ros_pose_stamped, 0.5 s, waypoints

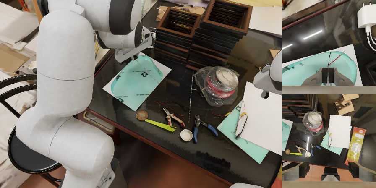R 333 -258 318, 1 2 -100, -1 -100 -2, 78. L 552 300 59, -2 -7 -100, 84 -54 2, 3. Camera -98 22 833, 50 19 -85, 35 -94 0
right_pose: {position: {x: 0.3326, y: -0.2585, z: 0.3179}, orientation: {x: -1.000, y: 0.007, z: -0.006, w: 0.009}}
right_gripper: {position: 0.0776}
left_pose: {position: {x: 0.5518, y: 0.2997, z: 0.0587}, orientation: {x: 0.876, y: 0.480, z: -0.023, w: 0.025}}
left_gripper: {position: 0.0028}

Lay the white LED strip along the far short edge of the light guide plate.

left_pose: {position: {x: 0.6280, y: 0.2983, z: 0.0533}, orientation: {x: 0.802, y: 0.596, z: -0.030, w: 0.023}}
left_gripper: {position: 0.0000}
